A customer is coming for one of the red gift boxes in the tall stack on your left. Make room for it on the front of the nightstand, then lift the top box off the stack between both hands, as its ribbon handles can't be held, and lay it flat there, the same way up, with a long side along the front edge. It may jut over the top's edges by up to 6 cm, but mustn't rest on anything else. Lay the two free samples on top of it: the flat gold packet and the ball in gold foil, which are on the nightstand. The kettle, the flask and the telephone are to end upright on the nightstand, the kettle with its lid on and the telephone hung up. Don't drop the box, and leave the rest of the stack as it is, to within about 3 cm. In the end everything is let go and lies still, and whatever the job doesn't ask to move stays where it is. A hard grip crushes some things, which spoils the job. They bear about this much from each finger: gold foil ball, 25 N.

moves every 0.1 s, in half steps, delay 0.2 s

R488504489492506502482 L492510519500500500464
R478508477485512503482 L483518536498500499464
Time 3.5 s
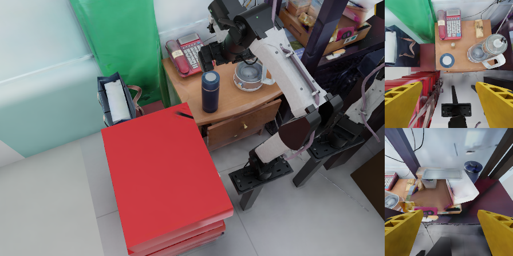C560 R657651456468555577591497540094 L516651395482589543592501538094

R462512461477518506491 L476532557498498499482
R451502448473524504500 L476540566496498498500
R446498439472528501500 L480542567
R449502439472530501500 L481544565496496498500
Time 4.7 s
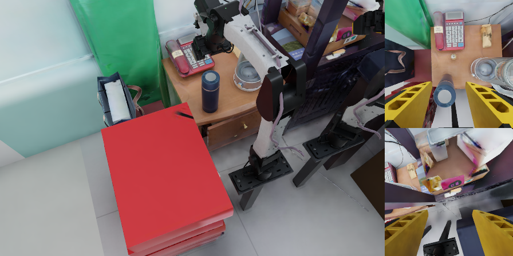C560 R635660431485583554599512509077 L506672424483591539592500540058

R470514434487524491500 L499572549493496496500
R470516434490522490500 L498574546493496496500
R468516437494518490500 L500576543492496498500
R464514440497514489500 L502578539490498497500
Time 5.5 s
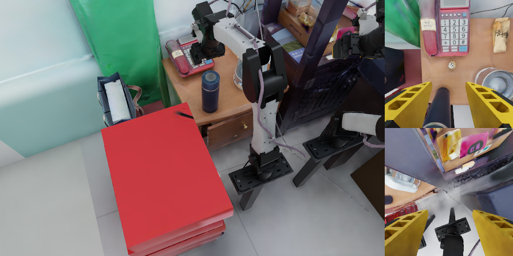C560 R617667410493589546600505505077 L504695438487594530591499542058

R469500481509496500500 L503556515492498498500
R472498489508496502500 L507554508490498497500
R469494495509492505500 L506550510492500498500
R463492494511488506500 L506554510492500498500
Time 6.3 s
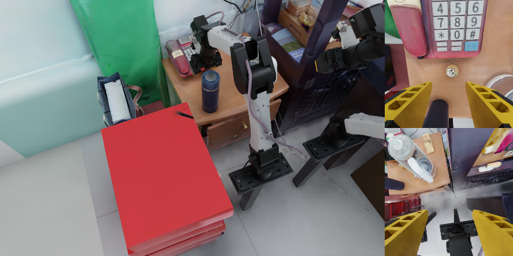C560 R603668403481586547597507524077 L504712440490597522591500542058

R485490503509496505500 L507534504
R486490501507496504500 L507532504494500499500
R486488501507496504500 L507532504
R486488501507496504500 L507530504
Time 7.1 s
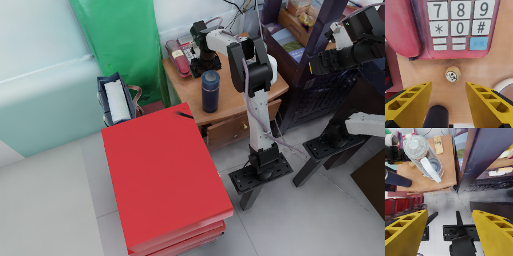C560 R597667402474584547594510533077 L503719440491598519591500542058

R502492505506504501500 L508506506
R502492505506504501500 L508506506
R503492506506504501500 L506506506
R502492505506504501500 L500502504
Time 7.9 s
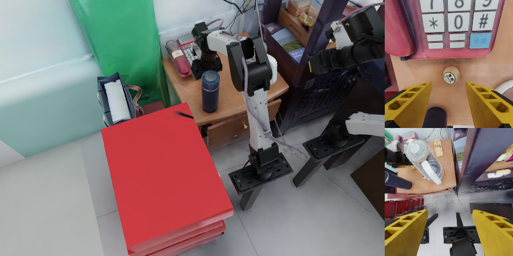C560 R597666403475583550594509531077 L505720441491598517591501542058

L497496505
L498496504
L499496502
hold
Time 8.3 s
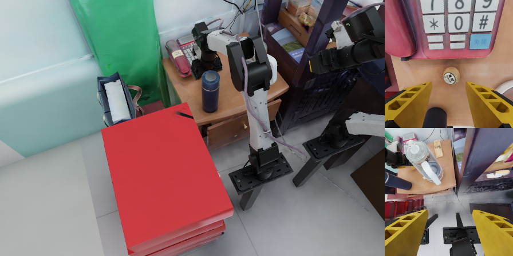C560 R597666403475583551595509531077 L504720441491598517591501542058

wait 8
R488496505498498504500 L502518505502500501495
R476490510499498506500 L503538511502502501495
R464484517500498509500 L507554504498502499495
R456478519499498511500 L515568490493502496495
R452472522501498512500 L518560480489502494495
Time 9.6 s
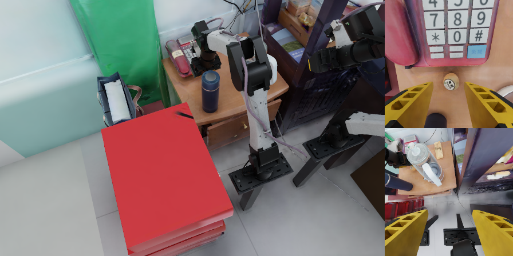C560 R595666404474582551594511532077 L503721445488597523591501542053

R452464522504498514500 L517544477489502494495
R452462522504498514500 L513530480491500495495
R452462522504498514500 L512528482493500496495
R453464525505498512500 L512526482493500496495
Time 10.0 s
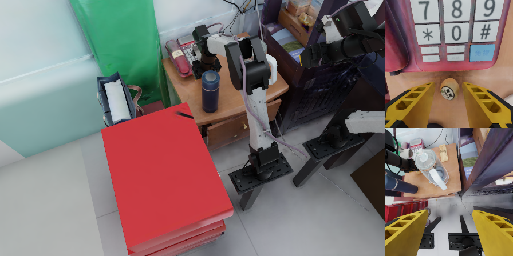C560 R588664408470581550593514533077 L504725445489597522591501542045

R453466525503498511500 L512526482491500495495
R453466525504498509500 L510520485493500496495
R453464525504498509500 L506514489495500497495
R454466527504498509500 L505510491496500498495
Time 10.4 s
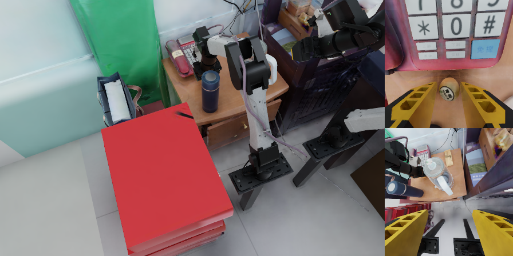C560 R581661412466579550592518534077 L504727444490597521591501541038

R455466528504500509500 L503506495498500499495
R454468530505500507500 L501482498500500500495
R454470530505498507500 L500458500502500501495
R455472533506498506500 L498430504504500502495
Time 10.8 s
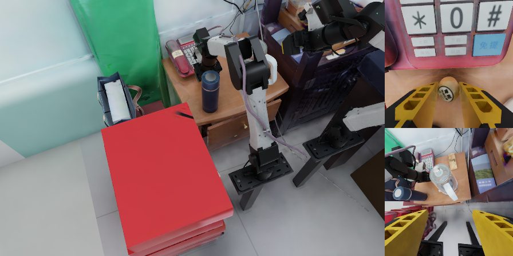C560 R574659417464579550592520535077 L505728443490597520591501541034

R457472534507498504500 L493402512509500505508
R456474535505498503500 L485376524519502508500
R456476535505498503500 L478354532526502511500
R457478538506498501500 L472346523526504514500
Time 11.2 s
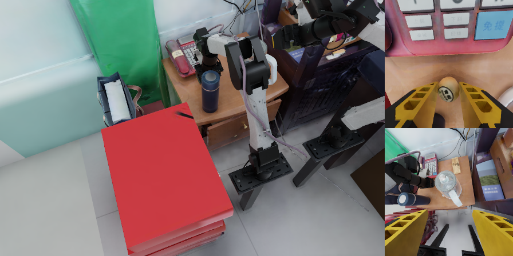C560 R567658422463578551591520535077 L507725439493599512591501541034

R460480537508498502500 L466348513526506514500
R460482540509498500500 L460358499522508514500
R462482541507498499500 L454364489519510515500
R463484544508498498500 L443368479518510517500
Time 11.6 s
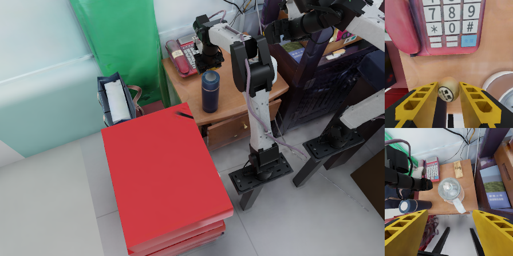C560 R561659428463577552591520535077 L506710439491598516592501539034

R465486545508496498500 L442370473519512519500
R468488546509496496500 L443374467519514519500
R470490547509496496500 L443376463516516520500
R471492550509496496500 L444380456515518519500
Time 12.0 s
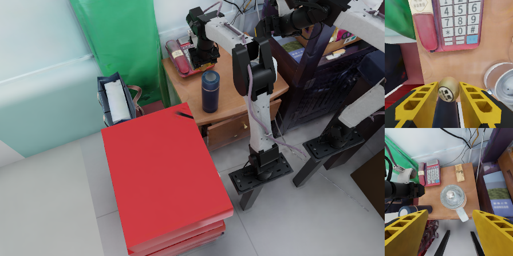C560 R556660434464577552591518536077 L500698434489598518593504536034

R474494552508498493500 L447382455514518521500
R480496555508498493500 L449386452515516519500
R480496555508498493500 L451388448515514519500
R483498557508498493500 L451390444515510519500
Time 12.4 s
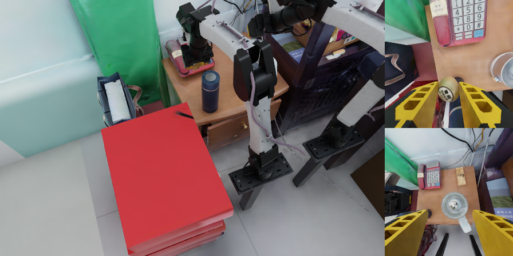C560 R551662441465578553591515538077 L493688426486598518595508530034

R482498559510498494500 L454394441516508517500
R483500557508498493500 L458398439516504517500
R486502556508498493500 L460400435517500516500
R486504556508498493500 L461404434517494514500
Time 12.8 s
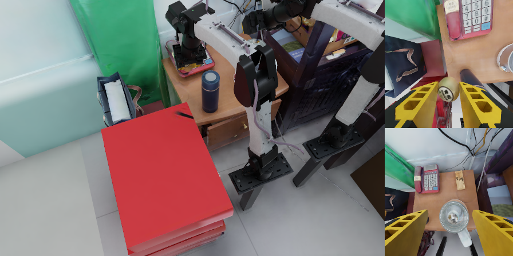C560 R548665448468578554592512538077 L486680416483597517595511528034

R488506557508498493500 L462406432517490514500
R488508557506498492500 L465412429516486513500
R488510557506498492500 L468414428517484511500
R488510557506498492500 L469416427518480512500
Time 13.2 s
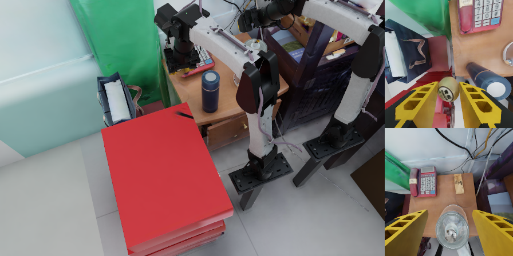C560 R546668455470578555592508539077 L481673404481597517593512535034

R489512555508498493500 L470418425518476512500
R490512556508498493500 L476422421519472510500
R491514554506498492500 L476424421519470510500
R491516554505498491500 L480428419520464509500
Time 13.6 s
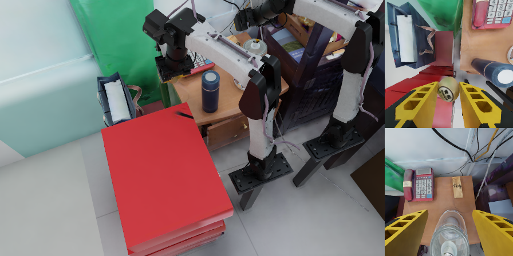C560 R544673462472579555592505539077 L476668391479596516588511547034

R491518554505498491500 L482430420520460509500
R492520553504498493500 L486430420520458509500
R492522553504498493500 L489432419520456509500
R493524551504498493500 L490434417521454511500
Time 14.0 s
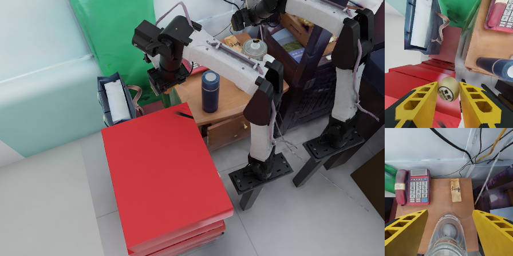C560 R543678469475580555592501540077 L472665377478596515576507565034

R493526551504498493500 L491434416521452511500
R494526549504498493500 L495438416519452510500
R494528549504498493500 L497442417518452509500
R495530547502498492500 L496442418517452511500
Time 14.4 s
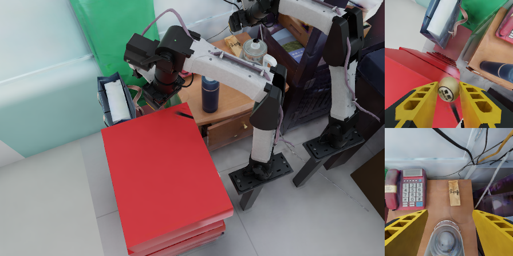C560 R542684475478581554592499540077 L470661362475596514557503582034

R496532546502498492500 L497442417515450515500
R497534544501498494500 L495442416514450517500
R498536542501498494500 L497442417512452516500
R496536541501498494500 L495446416509452516500
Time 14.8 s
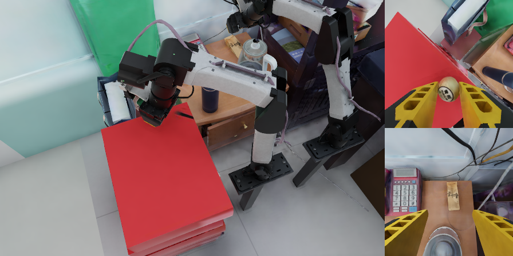C560 R541691480480582553591496540077 L469659348473596511534499594034

R495536538499498493500 L494450415507454517500
R496538537498498495500 L489456415503456515500
R499540536497498494500 L484456412500456516500
R501544532495498493500 L480464410497458514500
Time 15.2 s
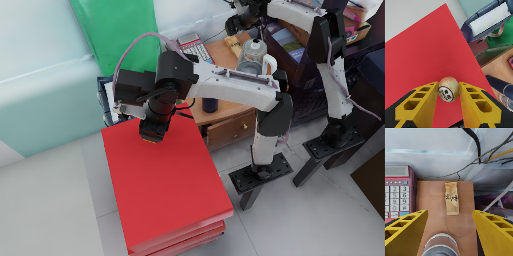C560 R540697484482584552591494541077 L468657334470595506509496599034

R500546530495498493500 L479476407494458511500
R498550524495498493500 L481486404494460508500
R498550521495498493500 L481488404494460508500
R500534516496498495500 L487484432493472510500
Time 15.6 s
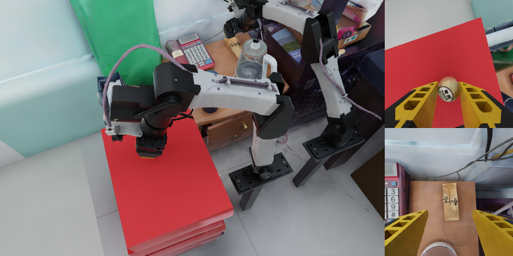C560 R540705488485586550591493541077 L466656322468595499489497599034

R503532515496498495500 L490492442494478506500
R503528515496498495500 L493498449495480504500
R500530516496498495500 L492506443496480503500
R502526513496498495500 L494502456495484504500
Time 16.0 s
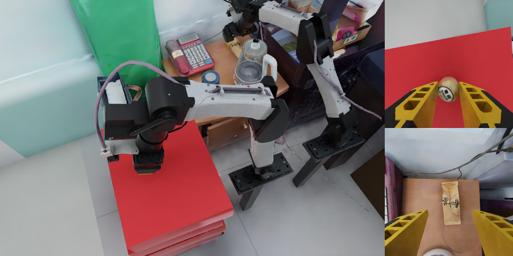C560 R540710489486587547591492541077 L465658313469595494476499597034

R501524510 L500508470496490503500
R501518512496498498500 L502512479497492501500
R501518512 L505512482498494499500
R501520512 L504504480497494501500
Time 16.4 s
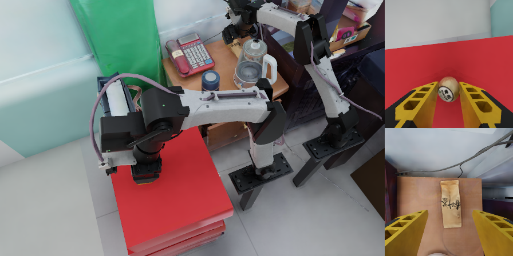C560 R540713489488588546591491541077 L464662309472596492472499596034

R502520508 L503502481496494503500
R501520510496496498500 L501504480496494503500
R501520510 L503504481497494501500
R500522509 L506508480498494499500
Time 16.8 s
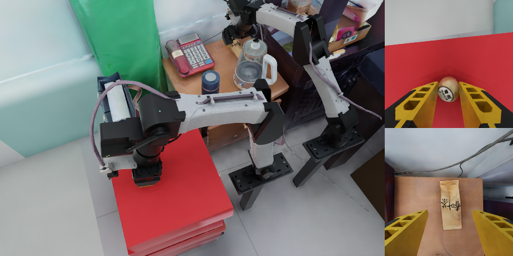C560 R540715490488588545591491541077 L464664309473596492471499596034

R501516507 L506508480498494499500
R499510506 L505508482498494499500
R499510506 L505508482498494499500
R499510506 L505508482498494499500
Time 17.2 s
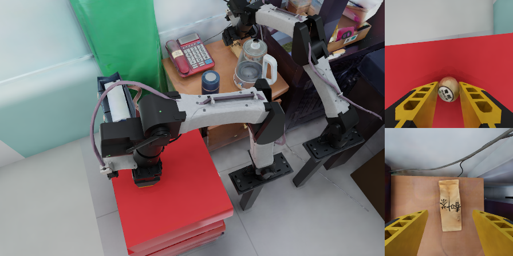C560 R541716490489589545591491541077 L464664309473596492471499596034

R499510506 L505508482
R499508506 L505508482
R500504504 L506508480
L506508480
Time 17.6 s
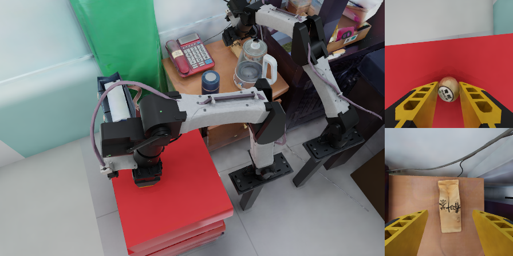C560 R541718491489589544590490542077 L464664309472596492471499596034

L505508482
L505506482
L505508482
L506506480
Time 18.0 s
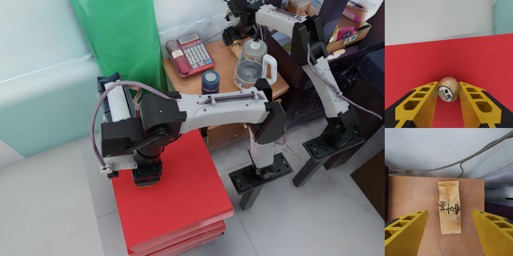C560 R541718491488589544590491542077 L464664309472596492471499596034

R503526504499500497495 L505506487499496497540
R502550508500498496495 L503504490499496497540
R504562509500498496494 L500492496497496501536
R508564506498496495494 L500482500496496503517
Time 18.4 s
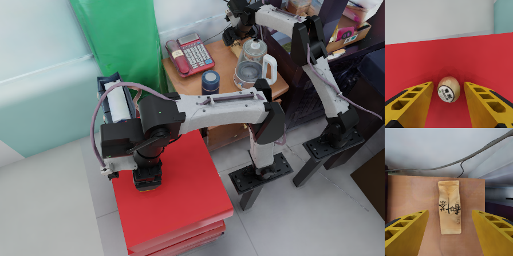C560 R540720492488589544590491543072 L464666309474596493470499595073

R511548497496498495494 L498458495495494509508
R510536494496498495494 L495438493493496517500
R509524491497500496494 L489418483490494527500
R506520492497500496494 L491410475489494528500
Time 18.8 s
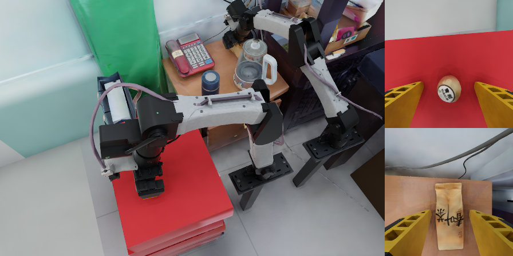C560 R541725493488589545589490544063 L464664309475596492468500595090

R507520490497500496494 L495418454490488527500
R506518492497500496494 L497432435489484524500
R506514494496500498494 L499456418491480516500
R502504496498500499494 L499472413493480512500
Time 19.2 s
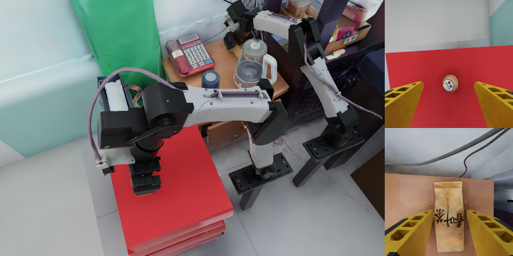C560 R541727493489589544589489544054 L463653305464592487465499594090

R501502498500500500494 L500478411492480511500
R501502498500500500494 L502478412492480511500
R501502498500500500494 L503472413491482513500
R501498498500500500494 L507472411491482513500
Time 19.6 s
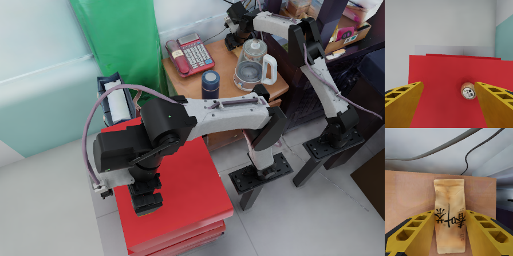C560 R541728493489589544589489544046 L463654292464592482454499589090

R502476496500500500494 L506474438492488511500
R502452492500500500495 L504474463493496510500
R501424489502500501495 L501472482491500509500
R498396492505500503507 L499470486491500509500
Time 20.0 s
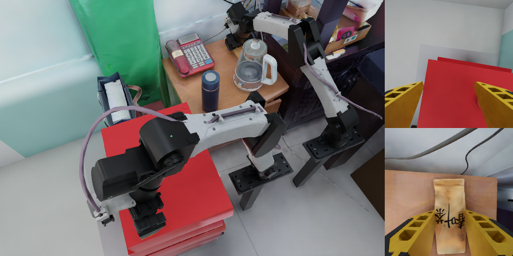C560 R541728492489590543589489544044 L464654283464591479447499585090

R488372498516500509500 L499472486493500510500
R478348507525500516500 L500472487493500510500
R480360512524502515500 L502478488494500506500
R479368500524500515500 L504482493495500504500
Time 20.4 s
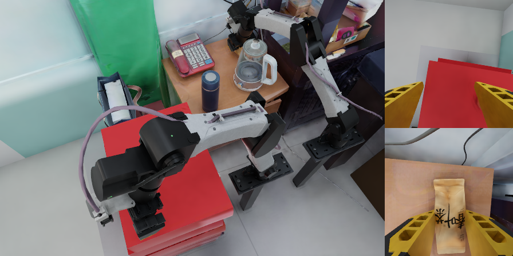C560 R544721489491591540589489545044 L463652282462590477447499585090

R476382489523500512500 L504488497
R467380478523496512500 L504496500
R454372471525494513500 L504498500
R445376463522492514500 L504498500
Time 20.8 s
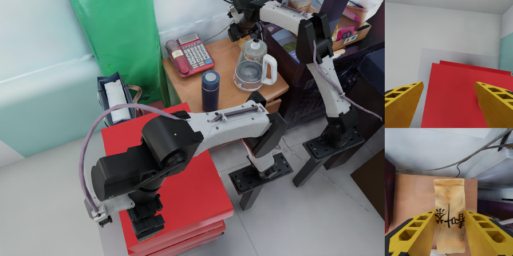C560 R542709488487587547589490545044 L463651281461589476447500585090

R442388460520490513500 L504496500
R440400454518490512500 L504498502
R440408452517488511500 L504498502
R436408450517488511500 L504498502
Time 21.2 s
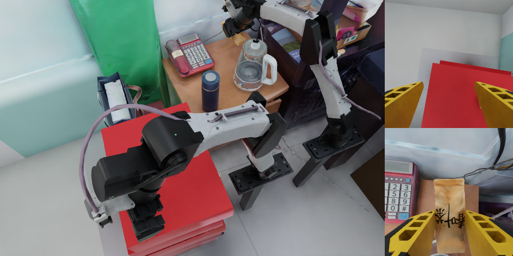C560 R533697482479583551586490551044 L463651281461589476447500585090

R436410450516488513500 L504498502
R437408448517486514500
R438406446517486514500
R440404443517486516500
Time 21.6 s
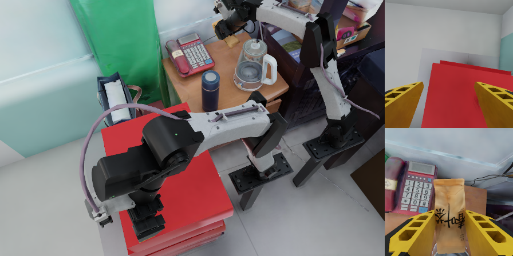C560 R523693474473581551581491558044 L464650281461589476447500585090

R440406438515486515500
R443410437515484515500
R443410437515484515500
R446408435515484515500
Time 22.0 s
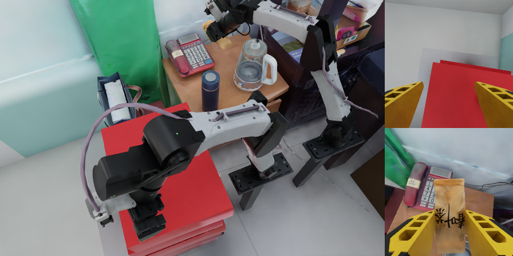C560 R514686465465578551576492564044 L464650281461589476447500585090

R447406433515484515500
R448404431514482517500
R449402430514482517500
R452398429515482519500
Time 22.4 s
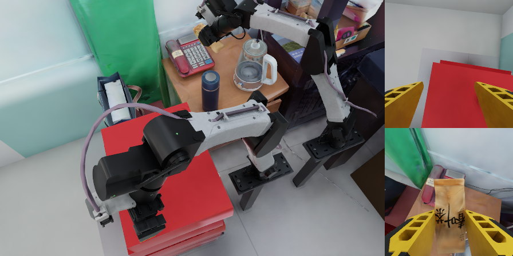C560 R505682454459576550570492571044 L464650281461589476447500585090

R451396426515482519500
R455394424514482521500
R458396423512482520500
R460398422512482520500
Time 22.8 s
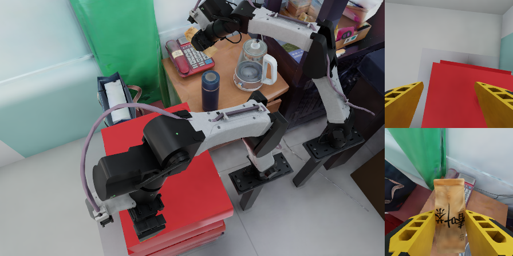C560 R498677443452574547563492577044 L464650281461589476447500585090

R460398422512480520500
R462394418511480522500
R463392417510480524500
R464388415510480524500
